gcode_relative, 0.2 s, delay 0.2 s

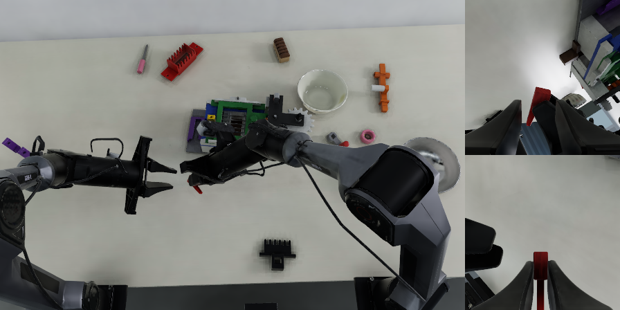R 251 90 81, -5 67 -74, 19 -72 -66, 11. L 251 152 94, 11 -78 -62, 83 -27 49, 29. Camera -17 -1 830, 40 1 -92, -2 -100 -2

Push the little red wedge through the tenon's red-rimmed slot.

T1 G91 G1 X45.7 Y-30.2 Z13.7 A-3.4 B-12.1 C9.7 S0.0
T2 G91 G1 X-0.4 Y-0.2 Z0.7 A0.0 B0.0 C0.0 S28.1
